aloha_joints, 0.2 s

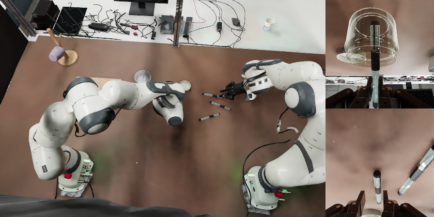R joints 10 26 -1 -127 75 139 41, 529 -333 44, 9 64 -76, -99 14 0, 33. L joints -60 37 1 -104 90 133 48, 496 -7 102, 84 2 -55, -1 100 1, 12. Camera -146 23 1168, 43 3 -90, 8 -100 1
[-1.050, 0.651, 0.015, -1.822, 1.571, 2.330, 0.833, 0.14, 0.178, 0.457, -0.021, -2.212, 1.311, 2.430, 0.716, 0.38]

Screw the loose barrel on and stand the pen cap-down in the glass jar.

[-1.051, 0.652, 0.018, -1.820, 1.577, 2.329, 0.827, 0.00, 0.178, 0.457, -0.021, -2.212, 1.311, 2.430, 0.716, 0.37]
